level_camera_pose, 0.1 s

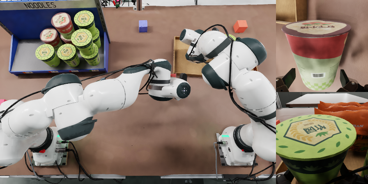R 564 1002 677, 89 45 2, 2 0 -100, 90. L 133 978 431, -14 86 49, -3 49 -87, 90. Camera 1034, -1 94 35, 100 1 0
R641751419589545502502500400090 L533744358486586549497549413090

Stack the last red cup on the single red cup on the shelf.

R641751420589545502503500400090 L534748359486586550497550413090
